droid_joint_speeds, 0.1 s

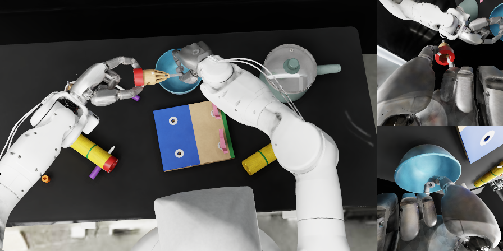R joints 96 -8 -39 47 -63 -6 -6, 633 -1 72, 12 24 -96, -99 -1 -12, 15, tips -51 -80 195, -49 -104 195, -30 -76 98, -10 -80 92, 9 -86 81. L joints 95 -59 -12 92 -33 -2 13, 522 114 298, -3 -95 -31, 98 2 -17, 45, tips -49 70 195, -50 126 196, -25 80 96, -5 82 91, 13 87 82. Camera 124 27 1283, 26 -3 -96, -11 -99 0

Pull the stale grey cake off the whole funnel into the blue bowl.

[0.00, -0.01, 0.02, 0.00, 0.01, 0.01, 0.01, 0.91, 0.000, 0.000, 0.000, 0.000, 0.000, 0.000, 0.000, 0.000, 0.000, 0.000, 0.000, 0.000, 0.000, 0.000, 0.000, 0.00, 0.00, 0.00, 0.00, 0.00, 0.00, 0.00, 0.63, 0.000, 0.000, 0.000, 0.000, 0.000, 0.000, 0.000, 0.000, 0.000, 0.000, 0.000, 0.000, 0.000, 0.000, 0.000]
